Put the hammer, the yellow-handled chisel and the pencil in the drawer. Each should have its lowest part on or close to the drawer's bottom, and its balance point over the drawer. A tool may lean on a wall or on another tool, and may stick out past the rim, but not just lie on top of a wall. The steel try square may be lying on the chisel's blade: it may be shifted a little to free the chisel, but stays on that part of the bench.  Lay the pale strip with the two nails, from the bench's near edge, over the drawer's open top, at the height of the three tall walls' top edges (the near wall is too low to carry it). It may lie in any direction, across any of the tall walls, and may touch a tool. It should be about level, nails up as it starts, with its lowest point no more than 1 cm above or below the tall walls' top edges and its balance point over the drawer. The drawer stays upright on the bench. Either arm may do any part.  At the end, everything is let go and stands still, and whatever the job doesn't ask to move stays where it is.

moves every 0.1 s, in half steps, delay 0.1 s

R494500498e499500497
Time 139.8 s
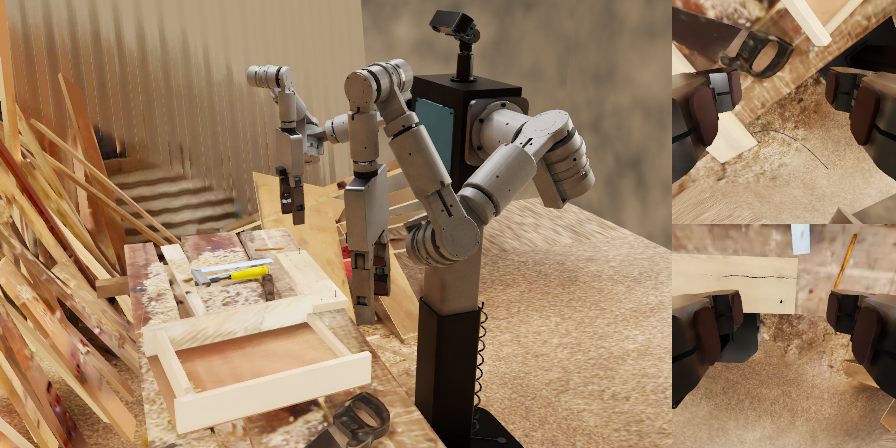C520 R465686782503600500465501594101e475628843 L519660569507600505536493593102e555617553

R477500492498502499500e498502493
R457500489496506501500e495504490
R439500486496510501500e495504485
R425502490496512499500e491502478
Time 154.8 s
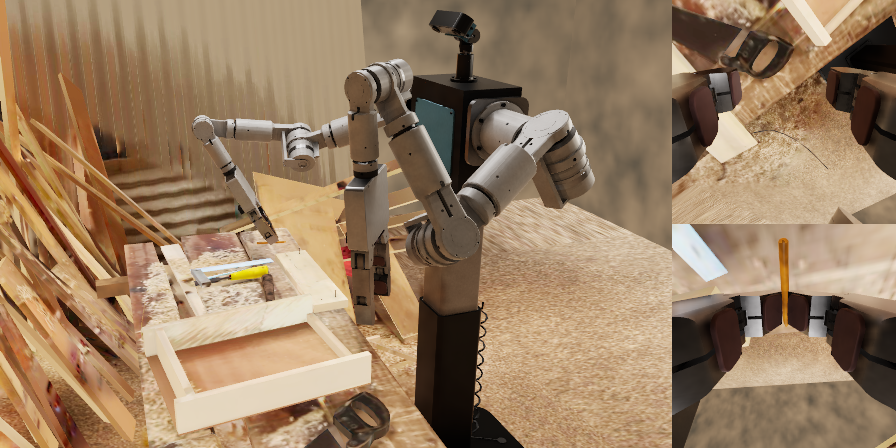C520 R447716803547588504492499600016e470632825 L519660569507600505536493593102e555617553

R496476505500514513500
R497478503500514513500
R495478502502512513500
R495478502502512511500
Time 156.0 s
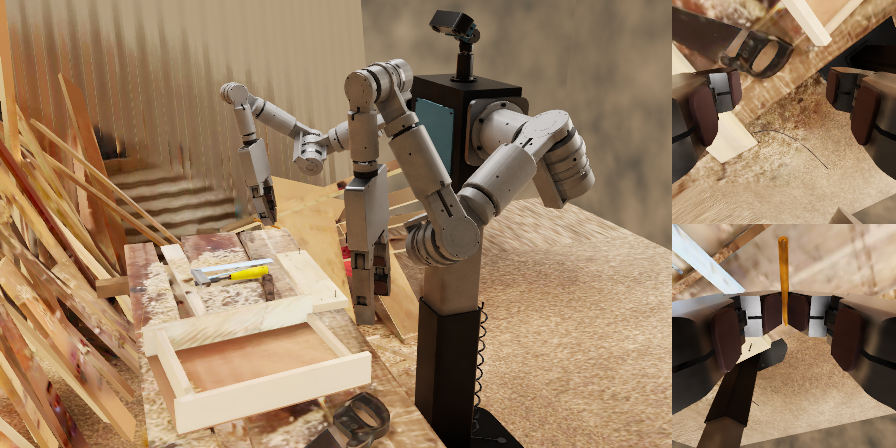C520 R445701804521598495522500597016e479640839 L519660569507600505536493593102e555617553

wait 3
R499500496e501502498
R495502483499502502500e498502493
R490506464499506502500e497502486
R485508448499508502500e491502478
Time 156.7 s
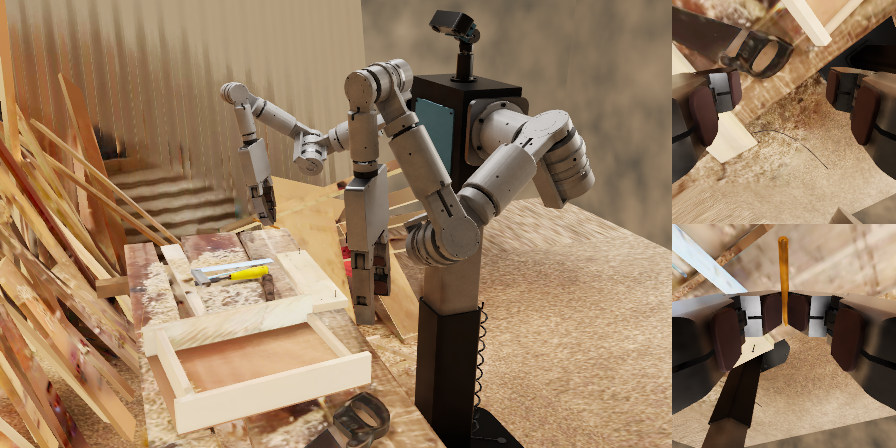C520 R444701802520598494525501597016e479640838 L519660569507600505536493593102e555617553

R482510432497510503500e490504469
R482510415497512503500e490504464
R483510400495514502500e486502457
R484510386495516502500e488504451
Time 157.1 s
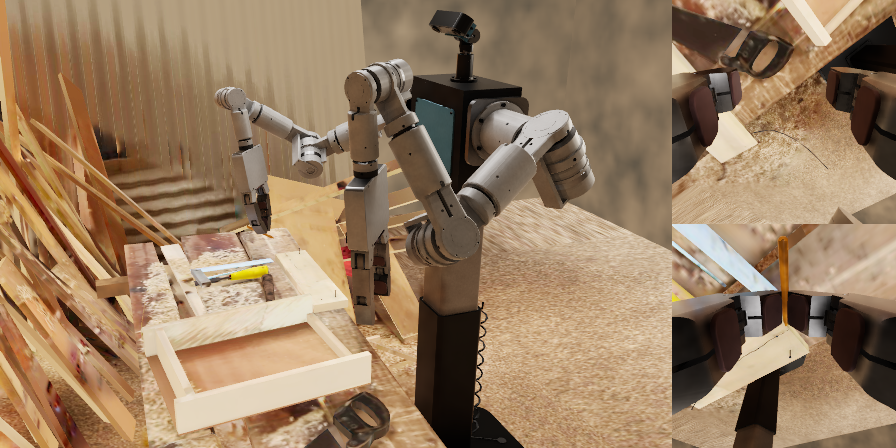C520 R440703786517598490534503594016e477641832 L519660569507600505536493593102e555617553

R487508372493518502500e486502444
R491504361493520502500e488500440
R498502353491522501500e488498438
R505498345489522500500e490498435
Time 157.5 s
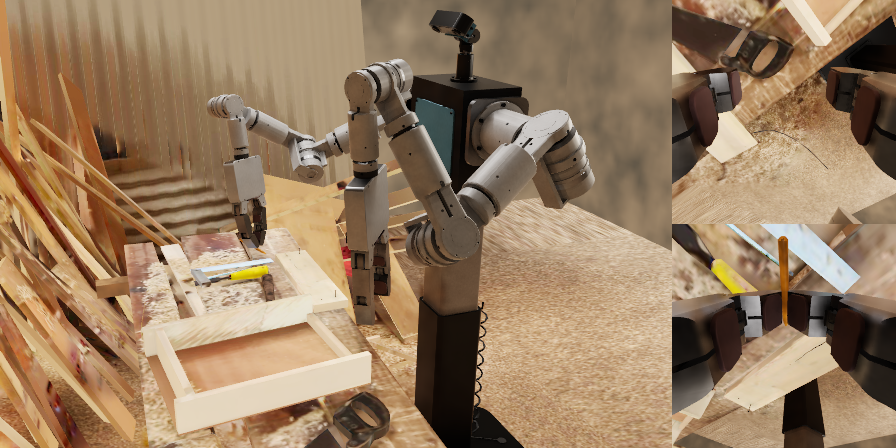C520 R436704757513598483549509587016e474641819 L519660569507600505536493593102e555617553

R514494339490522498500e492494429
R522490334489522496500e493490425
R532484331489524494500e495490426
R540480331490524492500e498488425
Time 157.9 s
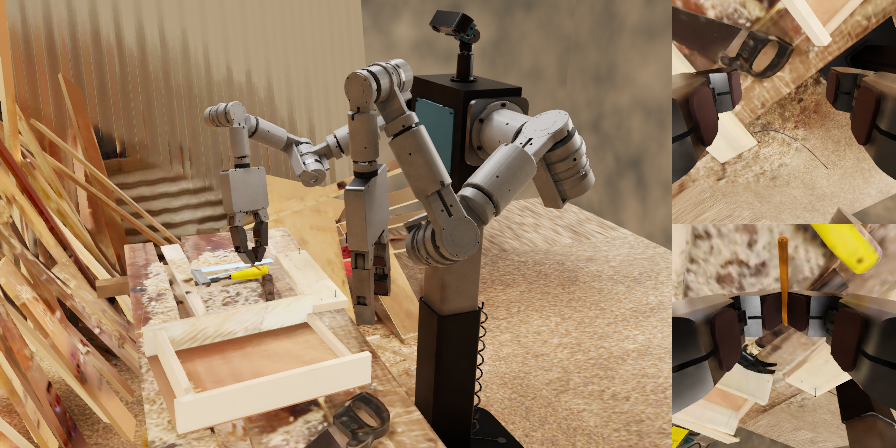C520 R439703722511595472565515575016e472640805 L519660569507600505536493593102e555617553

R549478335488522491500e501488426
R556474340488524491500e506490430
R564472347489524490500e508486431
R570470355490520488500e509484433
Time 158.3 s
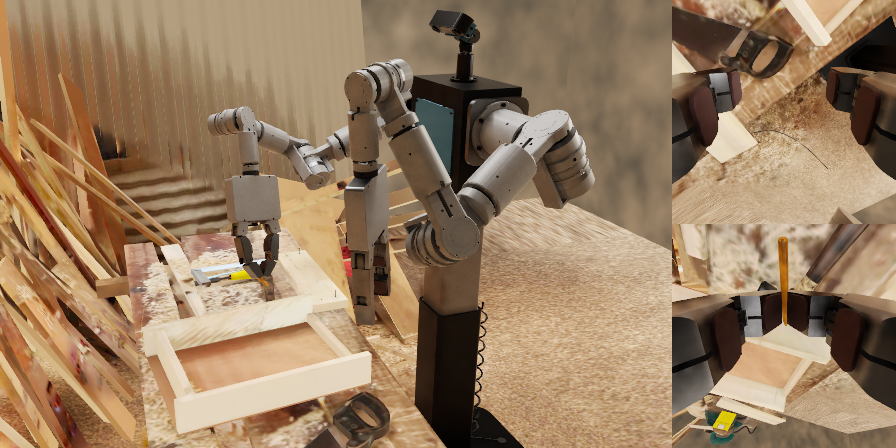C520 R450698686510592462580515559016e473637789 L519660569507600505536493593102e555617553

R573470365490520486500e511484436
R574470374490520486500e513486441
R573470386492516487500e513486445
R573470399494516487500e514484450
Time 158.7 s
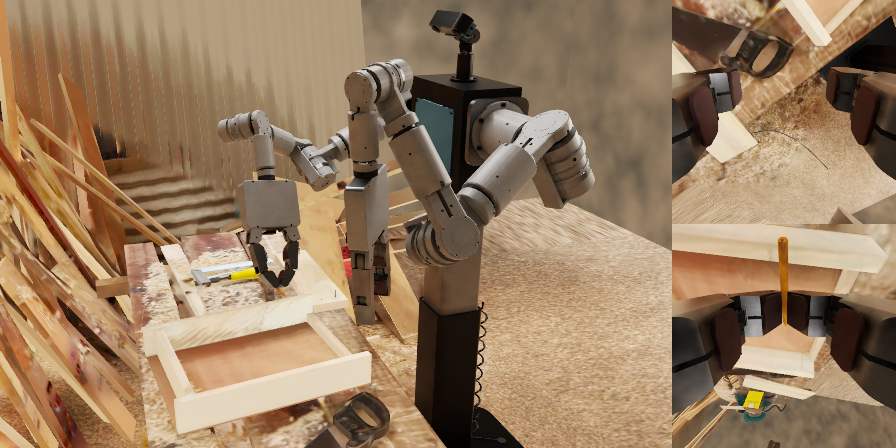C520 R465691657513587453589510543016e475634776 L519660569507600505536493593102e555617553

R568472412493514489500e516488457
R561476426493512489500e515490465
R554480439495510490500e512490468
R543484452496506492500e510490474
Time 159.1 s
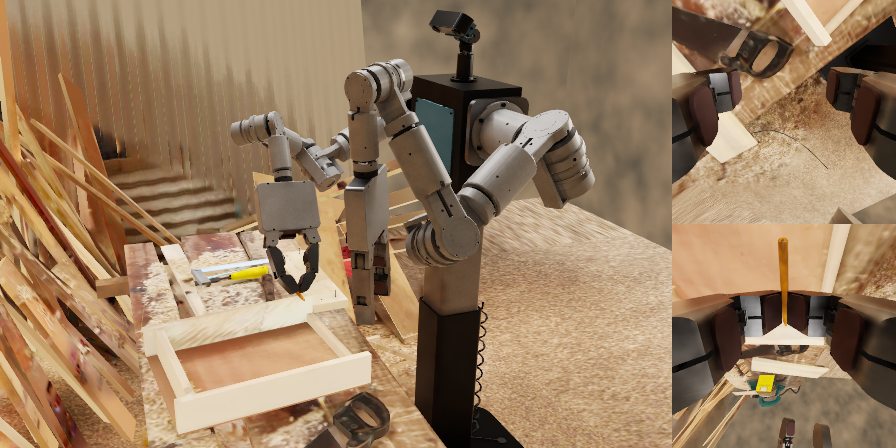C520 R479685639515583447594503533016e478631767 L519660569507600505536493593102e555617553

R531488467498506495500e508492479
R517494483e504496489
R508498495e502496494
hold
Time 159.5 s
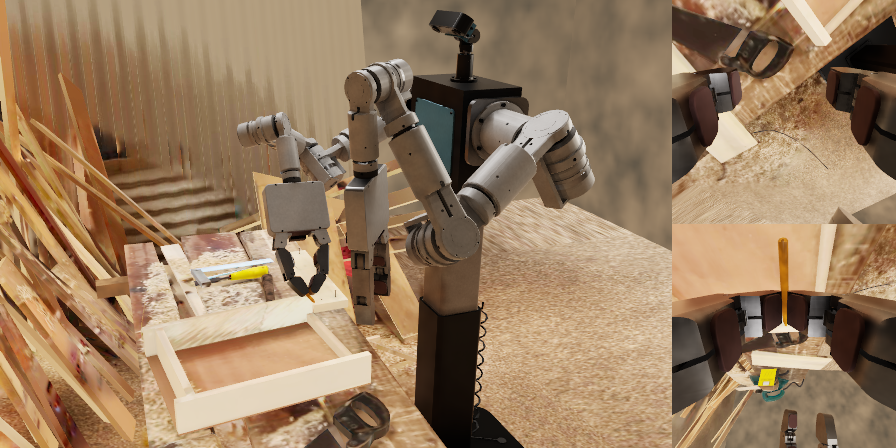C520 R484684633516582445596501529016e480630764 L519660569507600505536493593102e555617553

hold
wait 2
R496574492504500499500e515518495
R496718492514500503500e544558490
R505746508518500504500e552564491
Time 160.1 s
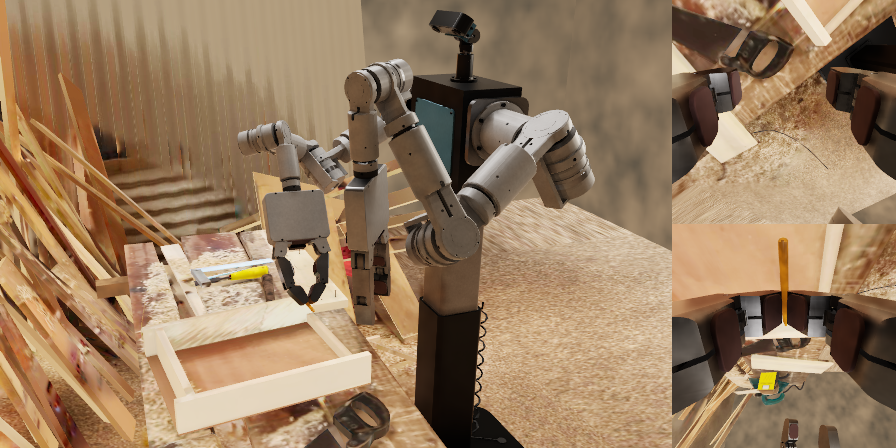C520 R483696631515583447596501529016e481632763 L519660569507600505536493593102e555617553

R514622514511500500500e527532495
R508522503
hold
hold
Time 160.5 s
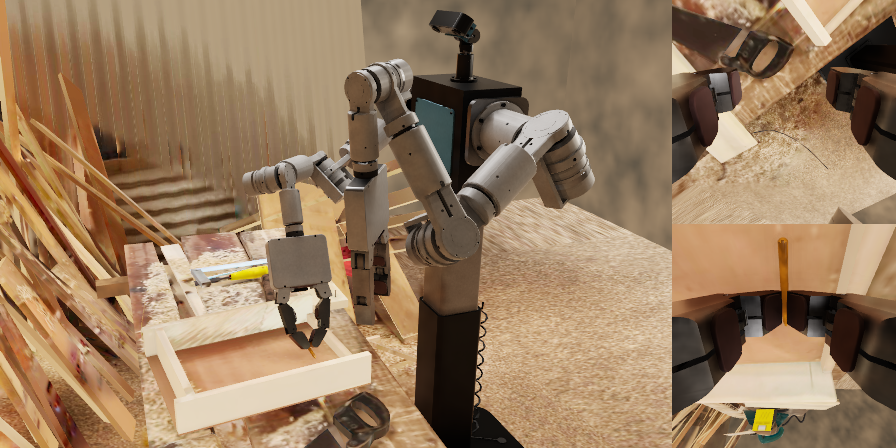C520 R484721633515587453596500529016e487639762 L519660569507600505536493593102e555617553

hold
R500498500499500502511
R500496500500500500511
R500492500500500500512
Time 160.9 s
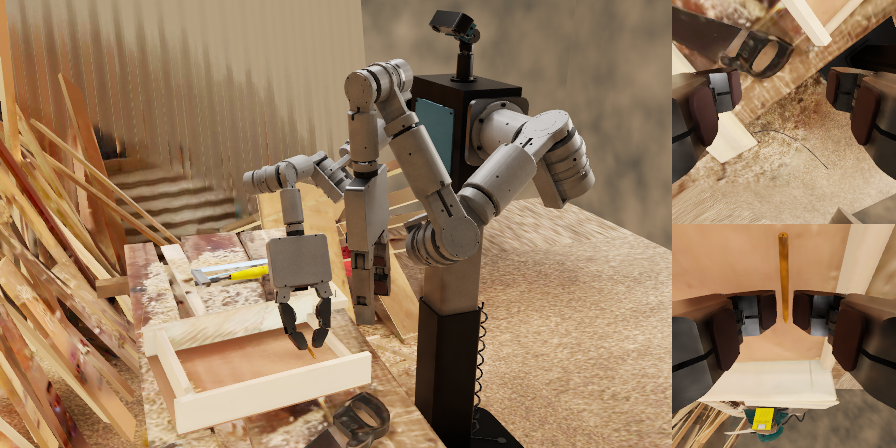C520 R485720632514587453596500530025e487639762 L519660569507600505536493593102e555617553

R500490500500500500512
R500482500500500500511
R497476501500500500511
R497474501500500500510
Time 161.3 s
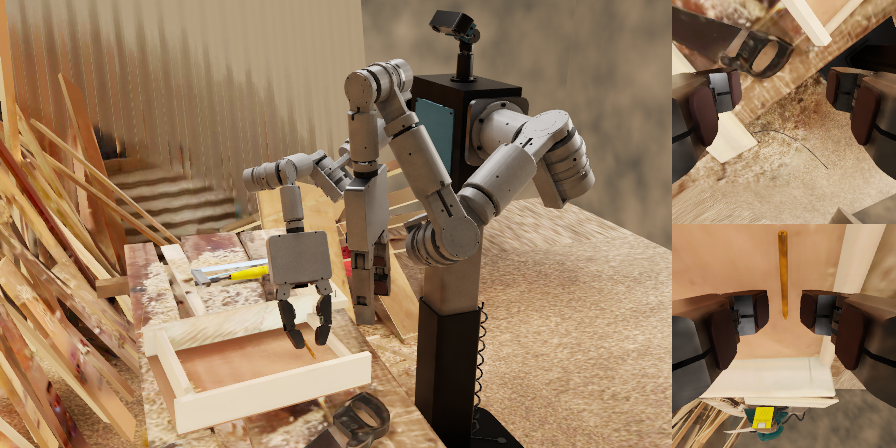C520 R484717632514587453596500530045e486638762 L519660569507600505536493593102e555617553

R500472500500500500509
R499472502500500500507
R497472503500500500508
R497472501500500500506
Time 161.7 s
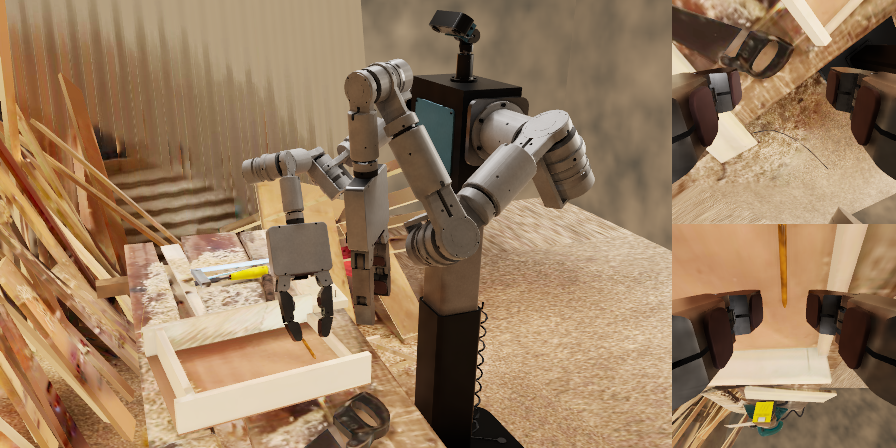C520 R485711633515587453595500530058e485636762 L519660569507600505536493593102e555617553

R499474502500500500507
R499474504500500500506e485484505
R499472504500500500508e485484505
R496474505499500502506
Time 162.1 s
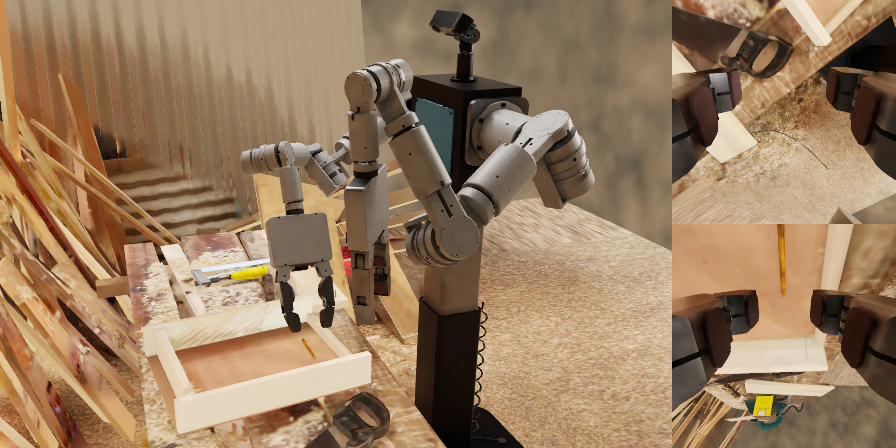C520 R485705633515587453595500530067e483633762 L519660569507600505536493593102e555617553

R497472503499500502507
R497474503500500500506
R497474503500500500507
R499472504500500500506
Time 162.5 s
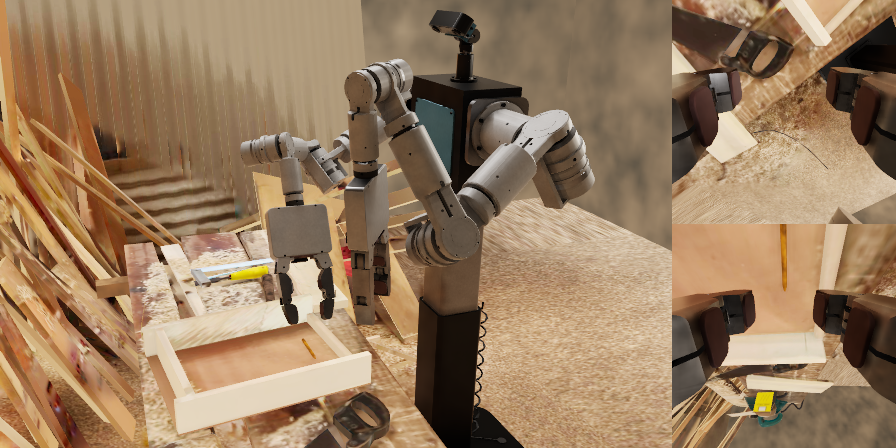C520 R484700634515587453595500530077e481630762 L519660569507600505536493593102e555617553

R499472502500500500505
R499474504500500500507
R499474504500502500505
R497472501500502500506
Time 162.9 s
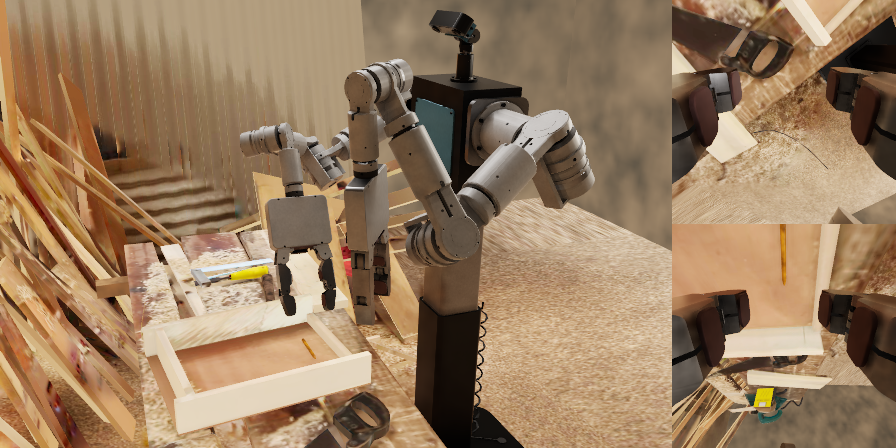C520 R484694635514587453595500530086e480627762 L519660569507600505536493593102e555617553

R499472504
R499472504500500500506
R499472502500500500505e503496491
R497472501500500500506e503498491
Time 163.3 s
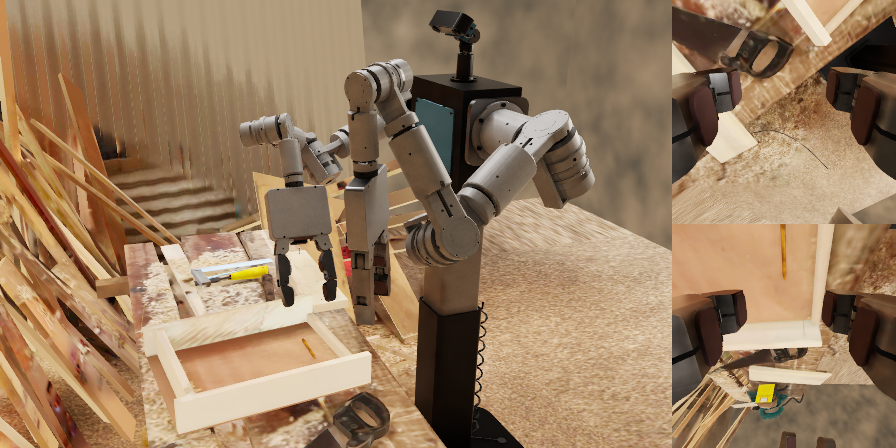C520 R484688636514587453596500529095e479625761 L519660569507600505536493593102e555617553

R502470501498498499505
R499484502
hold
hold
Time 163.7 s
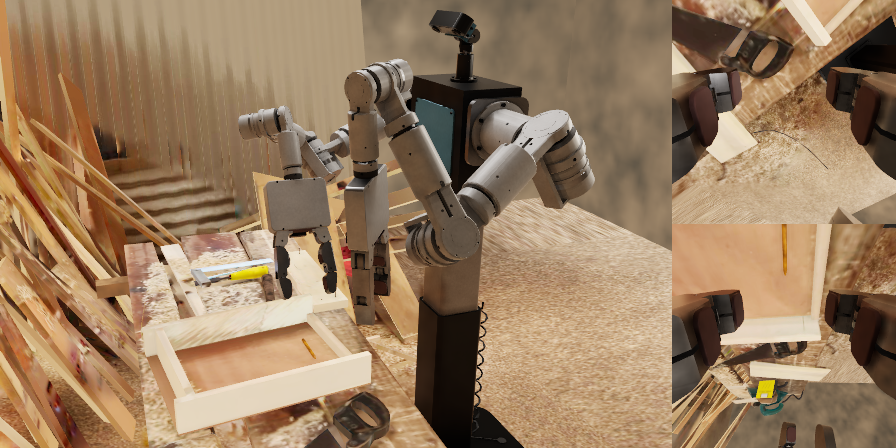C520 R484684636514587453595500530100e479624760 L519660569507600505536493593102e555617553

hold
Re501498498
R497500501499498502500e500498500
R494500504499494504500e497500503
R491502507498492506500e496500505
R488504509499490508500e495500509
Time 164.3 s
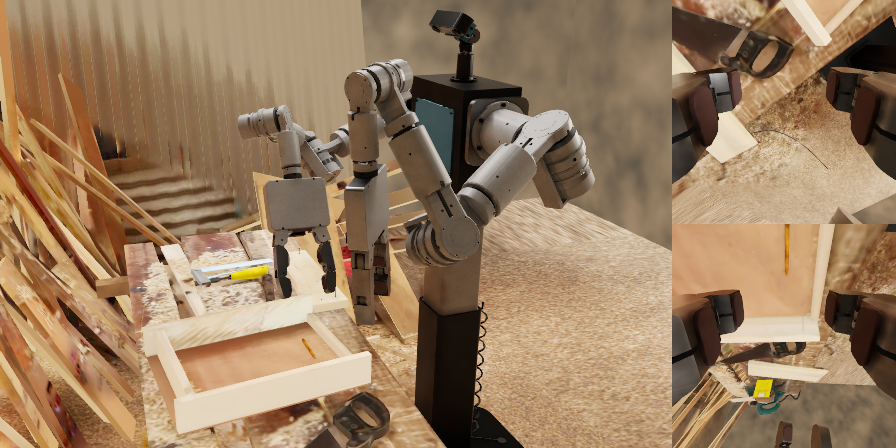C520 R483683636514587452594503533100e478624761 L519660569507600505536493593102e555617553

R488504510498486510500e495500509
R485502512497484509500e493504514
R482504515496482511500e492504516
R479506518497480514500e491504520
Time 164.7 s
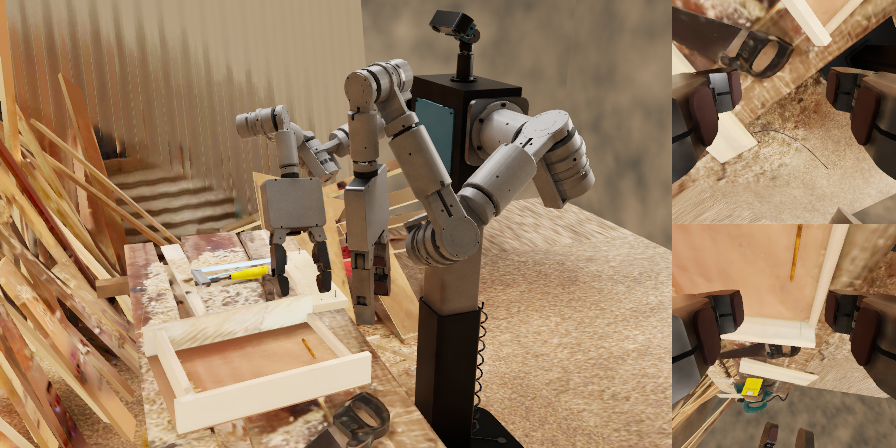C520 R480684639513587452589510544100e477624763 L519660569507600505536493593102e555617553

R478506520496478516500e491502520
R478506520496474516500e489506524
R475508523496472516500e489504524
R474508525496472518500e489506530
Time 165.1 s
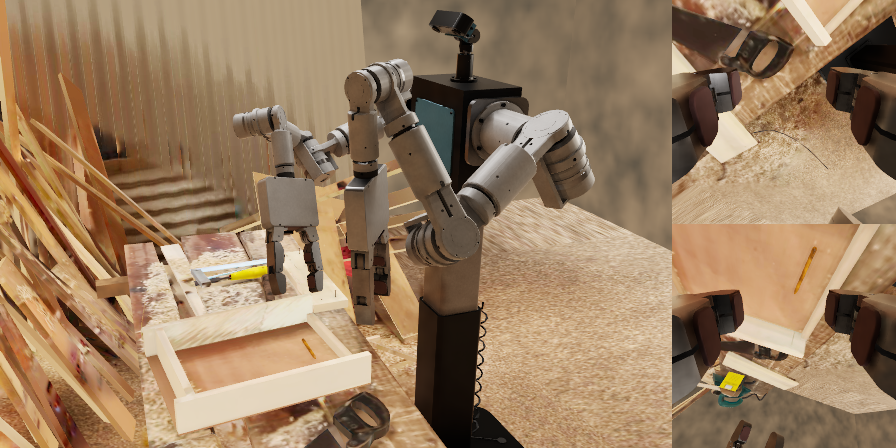C520 R476685642512587452577523560100e475625768 L519660569507600505536493593102e555617553

R475508527495472519500e488508532
R475508527494470521500e488508532
R475510529496468522500e488506532
R473512533496466522500e488504532
